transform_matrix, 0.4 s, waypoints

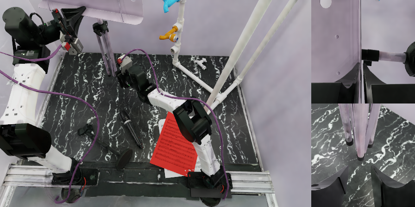R 473 137 149, 68 69 -24, 71 -70 0, 36. L 469 212 502, 50 -86 11, 3 -10 -99, 3. Camera -89 -39 878, 49 -1 -87, 2 -100 3
right matrix: 0.169 0.715 0.679 0.473 0.172 -0.700 0.693 0.137 0.970 0.000 -0.241 0.149; gripper: 0.036
left matrix: -0.863 0.034 0.504 0.469 -0.505 -0.102 -0.857 0.212 0.022 -0.994 0.105 0.502; gripper: 0.003

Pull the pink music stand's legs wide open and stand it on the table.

right matrix: 0.199 0.696 0.690 0.486 0.171 -0.718 0.675 0.155 0.965 -0.016 -0.262 0.141
left matrix: -0.861 0.090 0.501 0.466 -0.508 -0.095 -0.856 0.212 -0.029 -0.991 0.127 0.511; gripper: 0.000
